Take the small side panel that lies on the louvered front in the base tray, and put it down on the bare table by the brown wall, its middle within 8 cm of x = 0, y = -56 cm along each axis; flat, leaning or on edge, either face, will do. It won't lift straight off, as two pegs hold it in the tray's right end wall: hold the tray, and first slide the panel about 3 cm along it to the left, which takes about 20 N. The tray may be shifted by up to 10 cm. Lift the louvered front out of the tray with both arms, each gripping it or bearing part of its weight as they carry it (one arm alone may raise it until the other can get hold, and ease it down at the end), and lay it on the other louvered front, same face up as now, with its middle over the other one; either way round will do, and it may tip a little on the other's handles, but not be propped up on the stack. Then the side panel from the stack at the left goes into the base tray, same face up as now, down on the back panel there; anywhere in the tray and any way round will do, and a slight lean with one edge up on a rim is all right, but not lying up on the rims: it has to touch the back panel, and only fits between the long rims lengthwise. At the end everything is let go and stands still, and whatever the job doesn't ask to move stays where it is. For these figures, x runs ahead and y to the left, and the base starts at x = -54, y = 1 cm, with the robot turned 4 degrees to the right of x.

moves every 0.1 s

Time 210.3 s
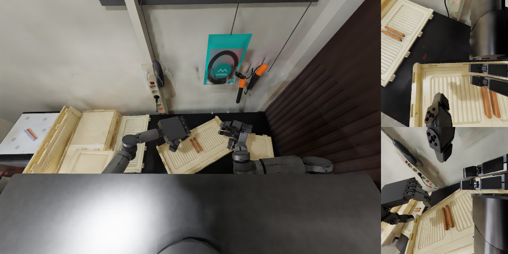C561 R544663339417517552490402516050e603610274 L474685327463592490529522593076e417619249 E500561

B500498478
B500498478
B500498478
B500497478
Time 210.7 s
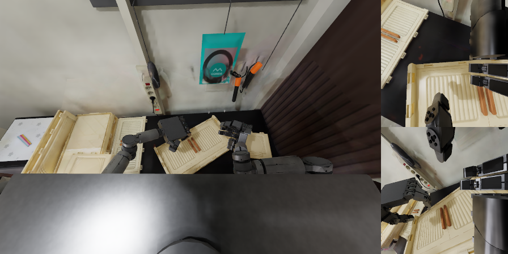C561 R544663339417517552490402516050e603610274 L474685327463592490529522593076e417619249 E500561

B500497477
B500497478
B500498478
B499498478
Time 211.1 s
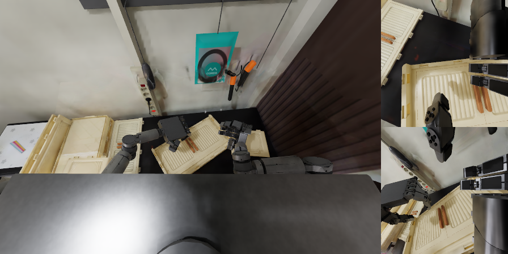C561 R544663339417517552490402516050e603610274 L474685327463592490529522593076e417619249 E500561

B499498478
B499497478
B499497478
B499497478
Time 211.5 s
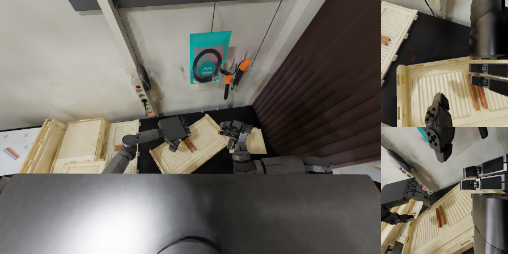C561 R544663339417517552490402516050e603610274 L474685327463592490529522593076e417619249 E500561

B499497478
B500498478
B500498478
B499498478
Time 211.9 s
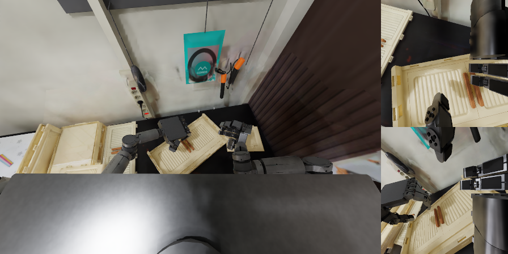C561 R544663339417517552490402516050e603610274 L474685327463592490529522593076e417619249 E500561

B499497478
B499497478
B500497478
B500497478
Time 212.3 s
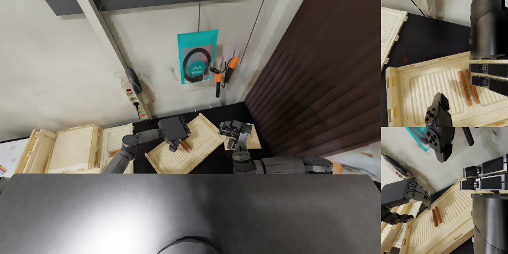C561 R544663339417517552490402516050e603610274 L474685327463592490529522593076e417619249 E500561

B500497477
B499497478
B499498478
B499498478
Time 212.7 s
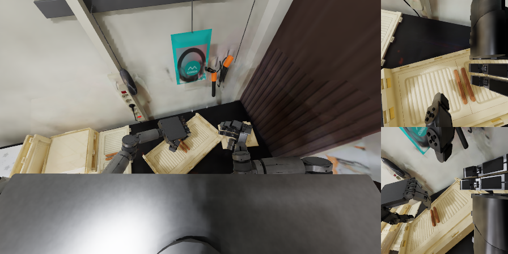C561 R544663339417517552490402516050e603610274 L474685327463592490529522593076e417619249 E500561

B499498478
B499497478
B499497478
B500497478
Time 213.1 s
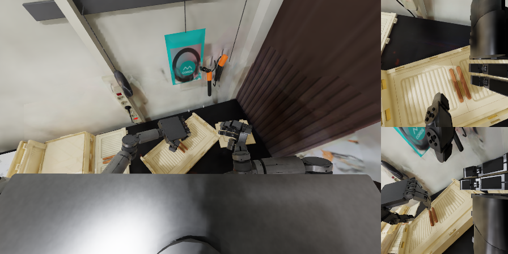C561 R544663339417517552490402516050e603610274 L474685327463592490529522593076e417619249 E500561

B500497478
B500497478
B499498483
B499498489
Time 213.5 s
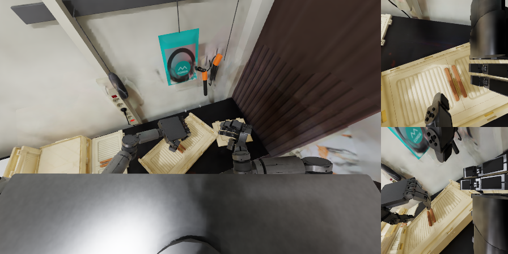C561 R544663339417517552490402516050e603610274 L474685327463592490529522593076e417619249 E500561

B499499494
hold
hold
hold
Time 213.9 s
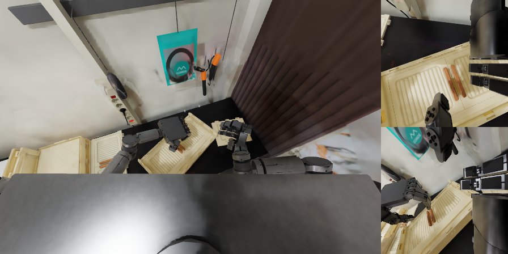C561 R544663339417517552490402516050e603610274 L474685327463592490529522593076e417619249 E500561

hold
L501506500
L501510500
L503518500
L504525500
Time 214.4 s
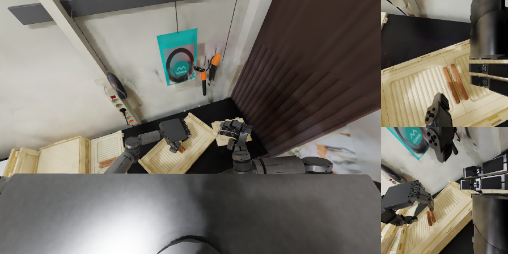C561 R544663339417517552490402516050e603610274 L475692327463592491529521593076e419618251 E500561

L504524499
L505522500499501500500
L503517500
L502512500
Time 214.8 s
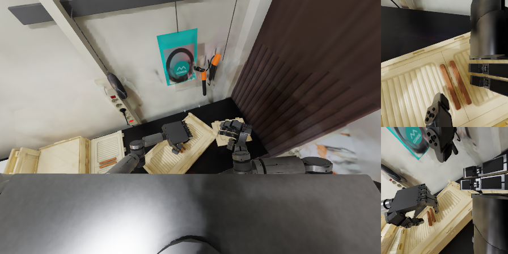C561 R544663339417517552490402516050e603610274 L477699328463593491530521593074e422616256 E500561

L501512500
L500513499
L500510499
L501507499
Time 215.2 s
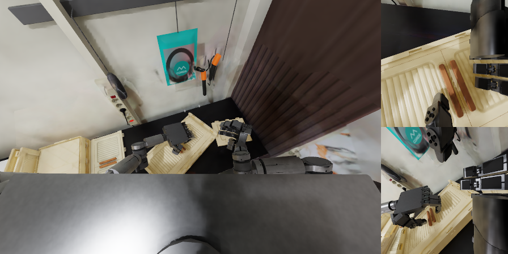C561 R544663339417517552490402516050e603610274 L477704329463593492530520593074e423614259 E500561

L500504499
L501501498
hold
Le495501501
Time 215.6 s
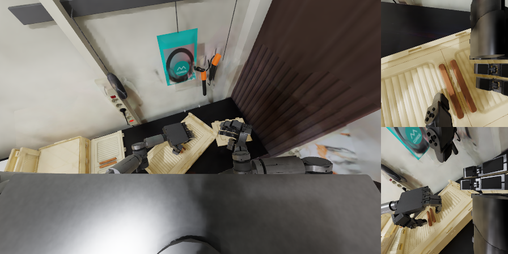C561 R544663339417517552490402516050e603610274 L477704328463593491530521593074e423614260 E500561

Le495501501
hold
hold
hold
